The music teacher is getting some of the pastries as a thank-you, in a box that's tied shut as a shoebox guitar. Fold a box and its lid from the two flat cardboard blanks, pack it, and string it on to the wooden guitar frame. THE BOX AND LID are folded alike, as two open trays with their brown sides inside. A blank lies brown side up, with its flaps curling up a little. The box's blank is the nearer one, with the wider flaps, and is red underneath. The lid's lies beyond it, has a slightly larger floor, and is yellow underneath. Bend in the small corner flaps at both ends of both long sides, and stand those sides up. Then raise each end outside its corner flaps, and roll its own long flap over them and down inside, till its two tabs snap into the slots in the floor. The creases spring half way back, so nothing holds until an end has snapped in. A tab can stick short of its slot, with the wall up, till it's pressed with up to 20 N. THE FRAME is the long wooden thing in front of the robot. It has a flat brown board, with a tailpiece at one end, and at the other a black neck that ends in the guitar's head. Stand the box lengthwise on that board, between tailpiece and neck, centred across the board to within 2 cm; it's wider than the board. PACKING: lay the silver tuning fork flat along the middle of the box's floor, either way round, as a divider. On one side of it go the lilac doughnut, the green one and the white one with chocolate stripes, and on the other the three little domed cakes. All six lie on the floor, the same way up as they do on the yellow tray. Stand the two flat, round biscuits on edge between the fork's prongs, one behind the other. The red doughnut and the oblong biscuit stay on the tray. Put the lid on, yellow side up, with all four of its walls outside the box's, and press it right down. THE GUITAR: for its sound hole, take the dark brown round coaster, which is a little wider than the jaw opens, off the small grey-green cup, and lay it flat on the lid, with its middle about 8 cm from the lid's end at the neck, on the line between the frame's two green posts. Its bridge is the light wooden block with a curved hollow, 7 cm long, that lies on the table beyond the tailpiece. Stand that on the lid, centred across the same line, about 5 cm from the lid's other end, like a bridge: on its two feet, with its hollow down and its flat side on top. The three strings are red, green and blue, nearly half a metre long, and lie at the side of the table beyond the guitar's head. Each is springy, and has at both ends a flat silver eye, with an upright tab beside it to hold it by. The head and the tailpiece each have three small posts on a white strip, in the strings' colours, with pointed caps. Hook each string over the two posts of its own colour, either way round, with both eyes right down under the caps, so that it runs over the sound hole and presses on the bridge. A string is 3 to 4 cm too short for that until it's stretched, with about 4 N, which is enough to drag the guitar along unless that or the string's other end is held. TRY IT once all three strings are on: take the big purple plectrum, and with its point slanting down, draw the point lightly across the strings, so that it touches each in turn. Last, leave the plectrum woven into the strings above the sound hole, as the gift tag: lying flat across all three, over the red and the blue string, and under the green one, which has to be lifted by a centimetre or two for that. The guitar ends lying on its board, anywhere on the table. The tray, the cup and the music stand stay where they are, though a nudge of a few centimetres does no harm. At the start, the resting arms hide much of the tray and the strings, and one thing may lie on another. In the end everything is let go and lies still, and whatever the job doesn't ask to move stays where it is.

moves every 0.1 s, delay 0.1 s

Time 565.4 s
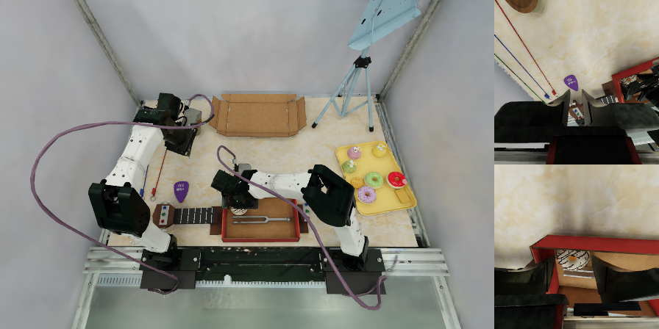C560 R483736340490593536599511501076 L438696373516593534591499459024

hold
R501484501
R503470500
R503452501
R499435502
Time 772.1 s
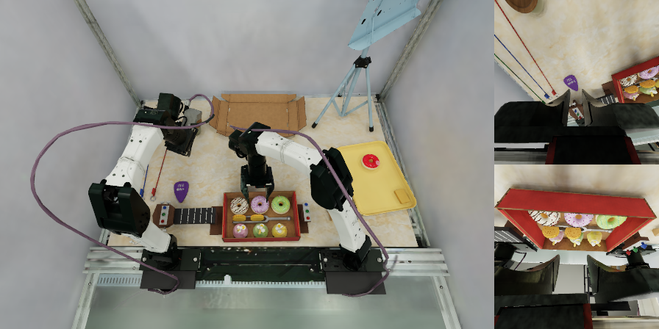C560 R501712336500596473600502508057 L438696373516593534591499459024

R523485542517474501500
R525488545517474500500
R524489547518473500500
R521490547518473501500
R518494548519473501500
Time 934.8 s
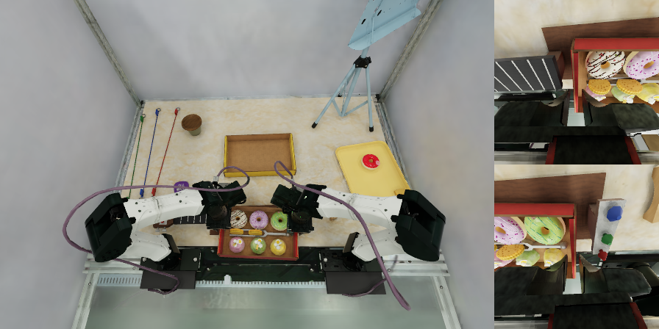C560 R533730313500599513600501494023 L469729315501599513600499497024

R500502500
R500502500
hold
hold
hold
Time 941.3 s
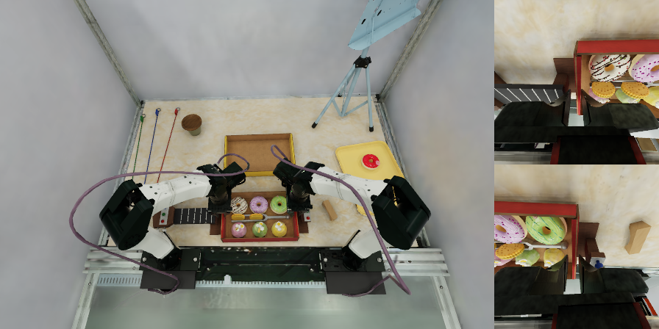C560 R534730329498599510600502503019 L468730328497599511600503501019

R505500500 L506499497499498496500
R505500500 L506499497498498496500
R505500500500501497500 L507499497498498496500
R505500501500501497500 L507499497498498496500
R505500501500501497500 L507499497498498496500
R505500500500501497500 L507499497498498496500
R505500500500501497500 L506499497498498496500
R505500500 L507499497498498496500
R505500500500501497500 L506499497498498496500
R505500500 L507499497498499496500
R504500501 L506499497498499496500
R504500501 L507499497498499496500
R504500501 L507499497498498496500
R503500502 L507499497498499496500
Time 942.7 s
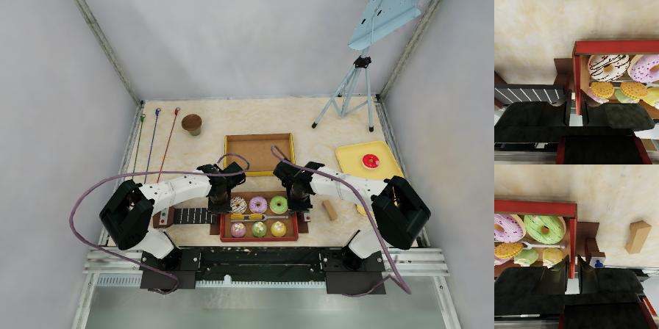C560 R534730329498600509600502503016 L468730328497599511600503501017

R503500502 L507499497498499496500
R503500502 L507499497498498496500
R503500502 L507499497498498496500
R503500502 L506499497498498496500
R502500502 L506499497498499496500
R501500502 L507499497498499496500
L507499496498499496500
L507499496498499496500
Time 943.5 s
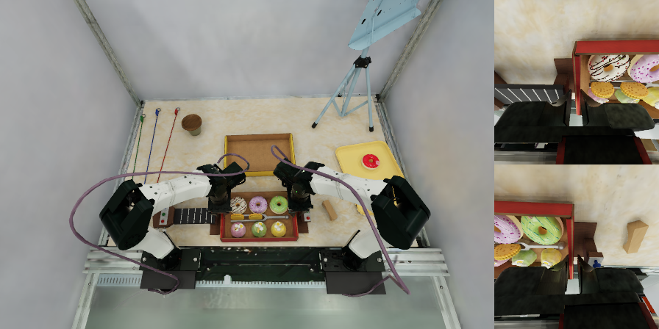C560 R535730329499600510600500503016 L468730328497599511600503501017

L506499497498498496500
L506499497498498496500
L506499497498498496500
L507499496498499496500
L507499496498499496500
R499490501 L506490497498499496500
R499482501 L506481497498499496500
R499474500 L506473497498499496500
R501471498 L507466498499499495500
R502463496 L507457498500499495500
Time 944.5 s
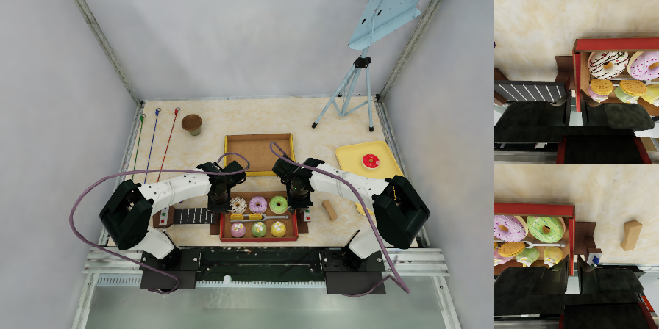C560 R534726331500600510600500503016 L468727328496599510600504501017

R503455495 L506449497500499495500
R504450498 L505444499500499495500
R506449499 L502443500499498496500
R510464504502494502500 L499458505501505494500
R512478508505487505500 L497472510504512491500
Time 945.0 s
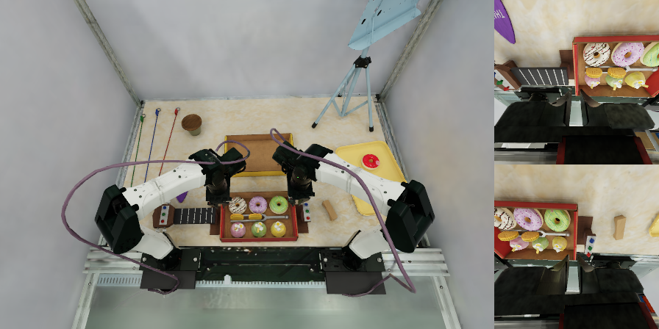C560 R533709333498599512600502503016 L469711330498599512600502501017

R514492515507480507500 L494486518507518489500
R511497521509475510500 L495491525509522487500
R507503525510472511500 L499495530511525485500
R503506526510470512500 L502498533512527484500
R500505528511469514500 L505498535513528483500
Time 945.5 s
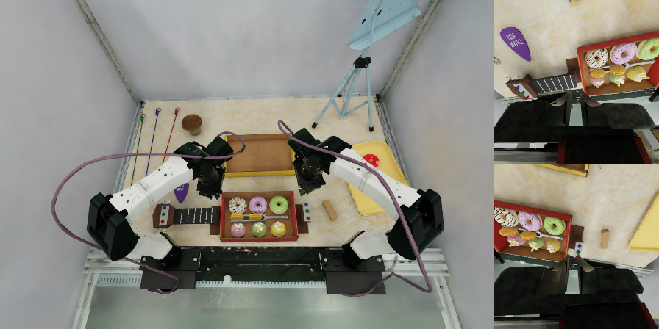C560 R539705341490598519598506519016 L464707337507598518598496483017

R498504530512468515500 L507496537514529483500
R497503530514468516500 L508494538515529482500
R496502530514468516500 L508493538516530482500
R495502530514467516500 L508494538516530481500
R494501531515467516500 L509494538516530481500
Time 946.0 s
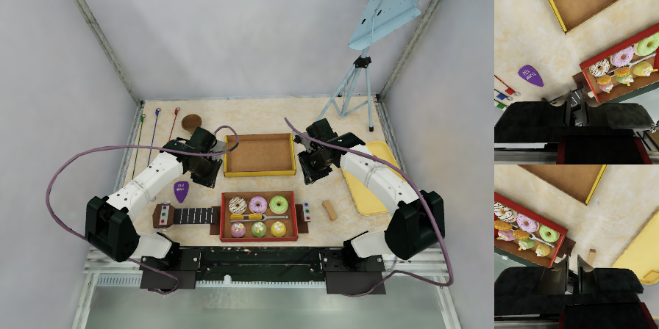C560 R544707353473593524587514546016 L460709349525594523589487456017

R493504531514467516500 L510495538516530481500
R492504531514467516500 L510496538516531482500
R492502532515467517500 L510496538516531482500
R491498534516467517500 L510494539517531482500
R491493537518467518500 L511490541518531481500
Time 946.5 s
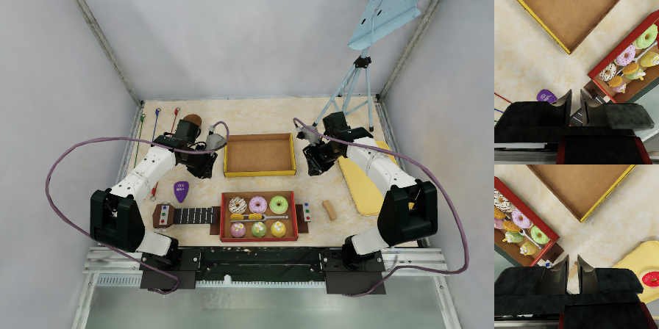C560 R548711363455587521568518571016 L457711359544587522570481432017

R490490537519467519500 L511485544520531480500
R490491535519468519500 L511481545521531479500
R491492532518468519500 L510481543521530479500
R491492529516468519500 L510482540520530479500
R492492527515468519500 L509483536518530480500
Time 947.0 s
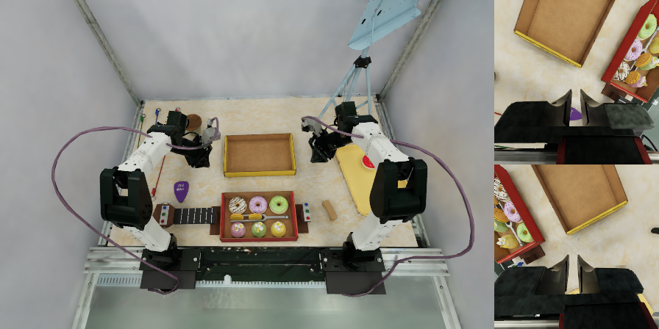C560 R551712378438576517541514590016 L455713373562577516544484412017

R492492524515469519500 L508485533517530480500
R491493521514469520500 L507486530516529480500
R489496515510473519500 L508490524512525480500
R488499512506477518500 L509493519509521481500
R486505505498484516500 L511498513501514483500
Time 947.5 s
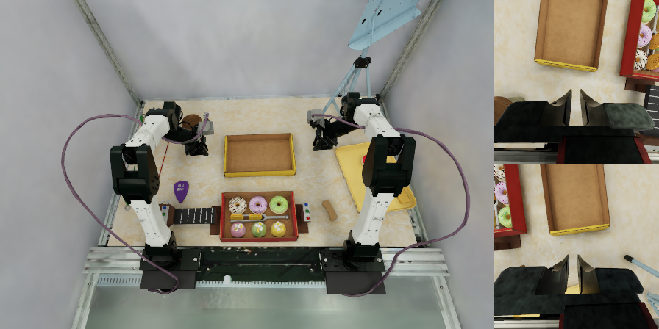C560 R553714391425567504509504599016 L453715386574567504513492401017

R485508501492490514500 L511501510495508485500
R485511499487495512495 L511505508490504487495
R485514497485498510495 L511508507487501488495
R485515498483499510495 L510510506485499489495
R484516498483500509500 L510511506484498490500
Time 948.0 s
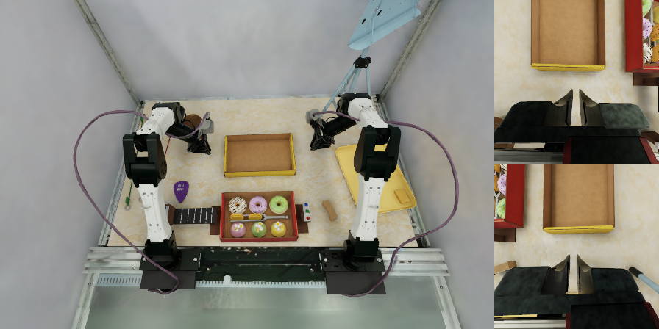C560 R553723395423562490499515599012 L454724391578562491502483401013

R483514498483501509500 L513509505485497490500
R481512496483501509500 L515506505486497490500
R481503494486502508500 L515498502489496490500
R477498493488502508500 L518493502491496490500
R473494491489502508500 L520490501492496490500
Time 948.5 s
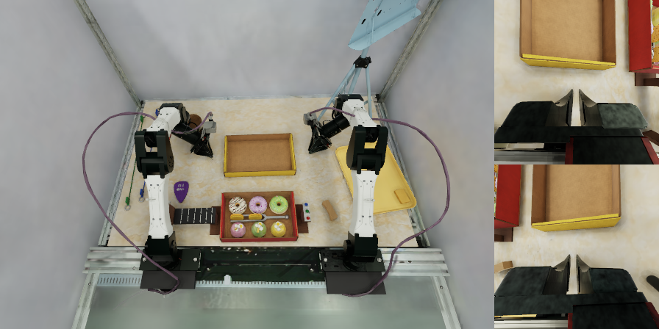C560 R553733397422560480499530596011 L454733393578559481502468405011

R471493493491502508500 L522489502493496491500
R473493494492502508500 L521489502495496491500
R475494494493502508500 L521490501494496491500
R476495495494502509500 L520489502495496491500
R476495496495502509500 L520491503495496491500
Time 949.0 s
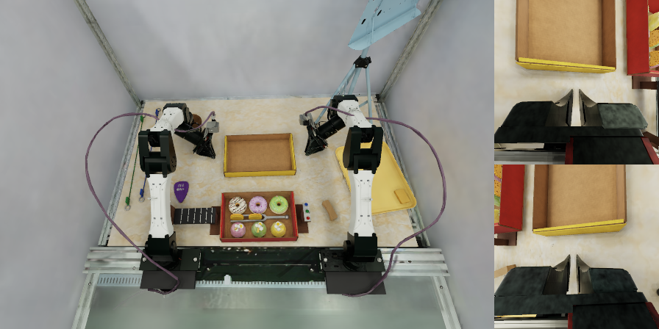C560 R550734396422559477498534594011 L457734393578558479502463407011

R474496496495502509500 L521492503494496491500
R475496497496502509500 L521490503495496491500
R477495497496502509500 L518488503496496491500
R480495498497503508500 L516486502496496491500
R482495498497503508500 L514486503497496491500
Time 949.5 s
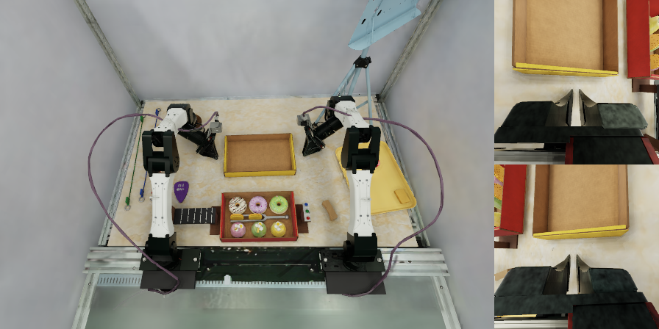C560 R547734396422557476498536593011 L459736393578557476502460408011

R483494497497502508500 L513486503498496491500
R483494496496502508500 L513486502498496491500
R483494495496502508500 L513487502498496491500
R483494495496502508500 L513487502497496491500
R483494495496502508500 L513487502498496491500
R483494495496502508500 L513487502498496491500
R483494495496502508500 L513487502498496491500
R484494495496502507500 L513487502498496491500
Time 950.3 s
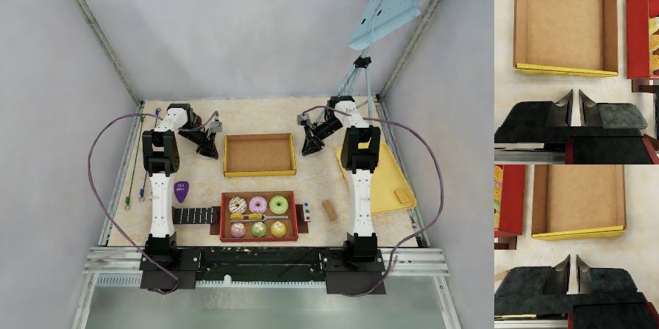C560 R546734396421556477498536593011 L459736393579557476502460409011

R487495496497501506500 L513487502498496491500
R492496497498501504500 L512488502498496492500
R496497499499501503500 L510489502498497493500
R498498499499501503500 L507492501499498495500
R498498499 L506493502500499496500
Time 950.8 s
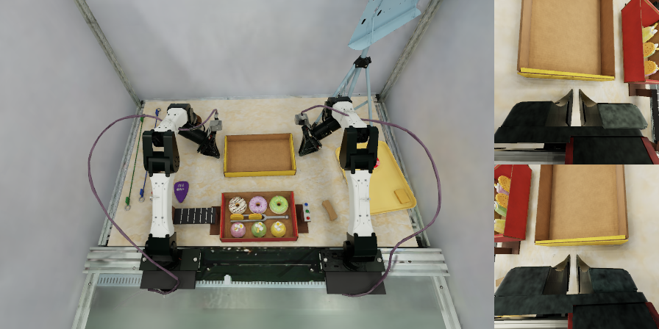C560 R543734396419553476497537593011 L461734393582553478503458409011

R498498499 L505494501500499497500
R498498499 L505494501500499497500
R499498498 L504494501500499497500
R499499498 L504494501500499497500
R499499498 L504494502500499497500
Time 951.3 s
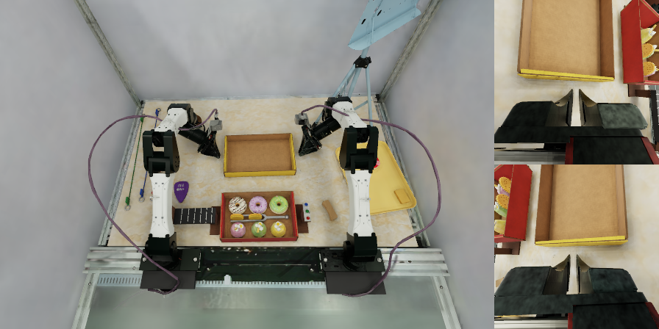C560 R543734396418553476497537593011 L461734393582553478503457410011

R499498499 L504494502500499497500
R499498499 L504494502500499497500
R499498499 L504494502500499497500
R499498499 L504494501500499497500
R499498499 L503495502
R499498499 L502496501
R499498499 L502496501
R499498499 L501497501
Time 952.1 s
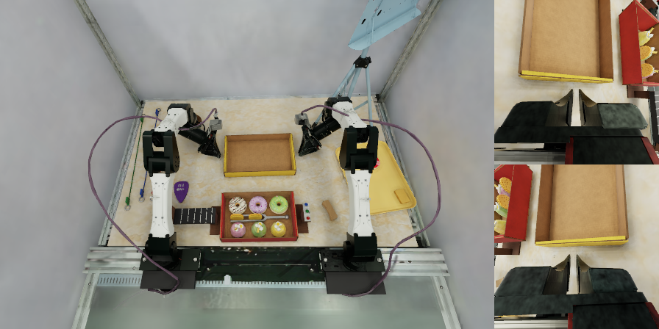C560 R543734396418552476497538593011 L462734393583551478503457410011

L501497501
L501497501
L501497501
L501497501
L501497501
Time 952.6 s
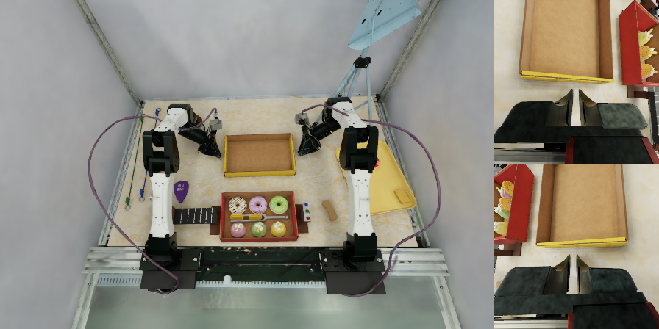C560 R542733395417551476497538592011 L462733393583551478503457410011

L501497501
L501498501
L500498501
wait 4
R495500499499500499500 L504499500501500500500
R491499499 L508498500502500500500
R489498499 L510497500
R486496500 L511497500
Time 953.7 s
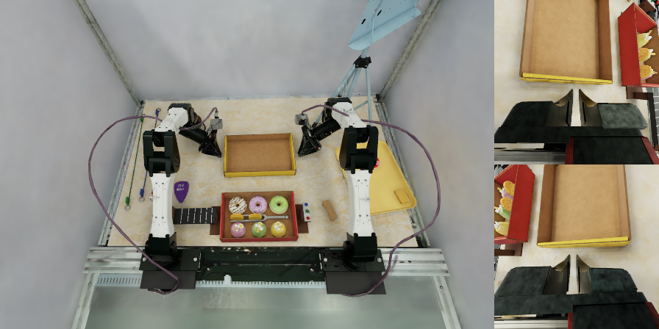C560 R542733395417550476497540592011 L463733393583550478503457410011

R485495501500500498500 L508495500503500500500
R485493503 L507493501504500500500
R486491505 L507491502504500500500
R487490505503501499500 L508489503504500500500
R489490506503501500500 L506488503504500499500
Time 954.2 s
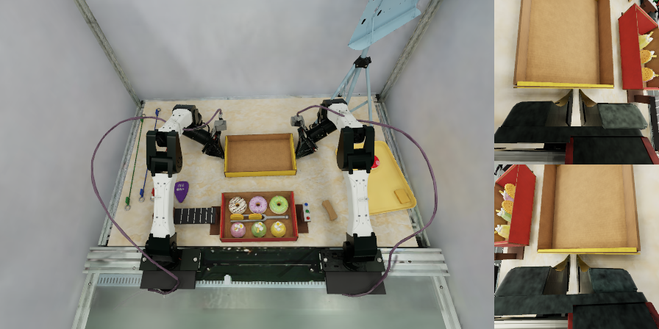C560 R539735393418551473497543590011 L467735393583551477502455410011

R490489506504501500500 L505489503504500499500
R491487506505500500500 L505489503505500499500
R491487506505500500500 L505488503505500499500
R491487506505500500500 L505489503505500499500
R491486506505500500500 L505489502505501499500
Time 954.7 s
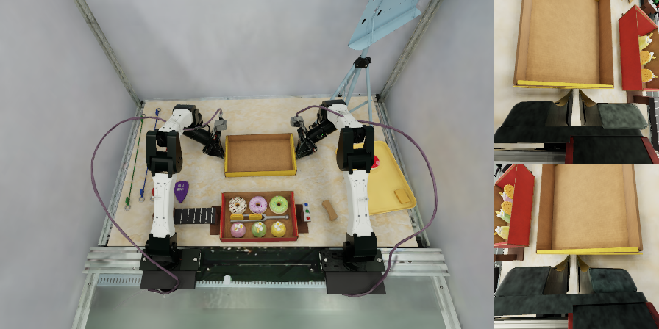C560 R539735393418551474498544590011 L467735393583551477503455411011

R491486506505500500500 L505489502505501499500
R491486506505500500500 L505489502505501499500
R491486506505500501500 L505489502505501499500
R491486506506499501500 L505489502505501499500
R491486506506499501500 L505489502505501499500
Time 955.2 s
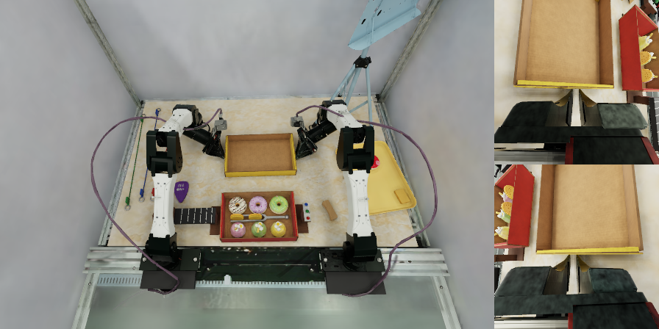C560 R539736393418551474499544590011 L467734393583551477503455411011

R490486506506499501500 L505490502505501499500
R491486506505500500500 L505493501503501499500
R490486506505500500500 L504497500
R491486506505499501500 L504502499
R491485506506499501500 L504502499
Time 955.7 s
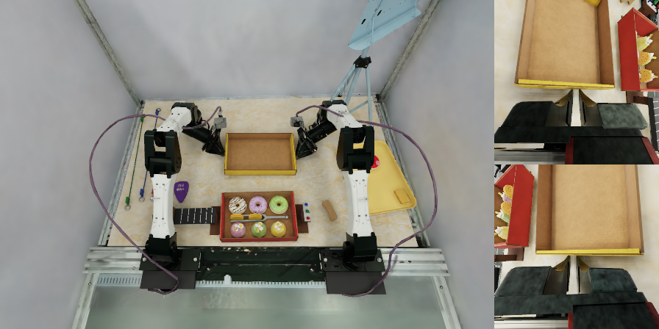C560 R539736393418551474499545590011 L467731394583551479503459409011

R491485506506499501500 L504502499
R490485506505499501500 L504502499
R490485506505499501500 L504502499
R490485506505499501500 L504503499
R490485506505499501500 L504502499
R491485506505499501500 L503502499
R491485506505499501500 L503502499
R491481506505499501500 L503498499
R491476506505499501500 L502493499
R492472505505500501500 L502488499
R492469503504500501500 L502484499
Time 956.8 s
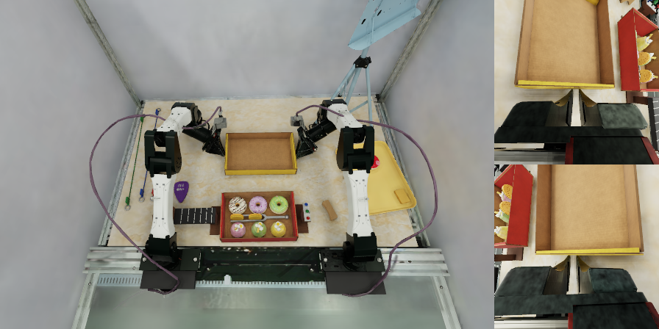C560 R539735394418552475499543590011 L467731394583551479503458409011

R492462501510499501500 L502475500508500500500
R492458500517499501500 L502468500516500500500
R492455500524499501500 L502463500523500500500
R492455502529499501500 L501462504528500500500
R491460509532499501500 L501468511530500500500
